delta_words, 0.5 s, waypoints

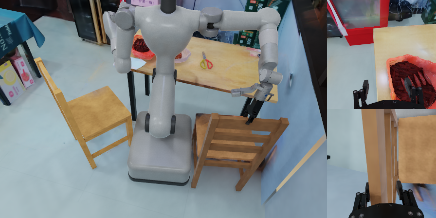R 473 934 797, -21 96 -19, 7 21 98, 50. L -246 900 1659, 28 60 75, 94 -3 -34, 71. Camera 1073, 2 74 67, 100 -3 0

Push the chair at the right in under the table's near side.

R right 1 down 13 away 39 tipaway 3 close 5
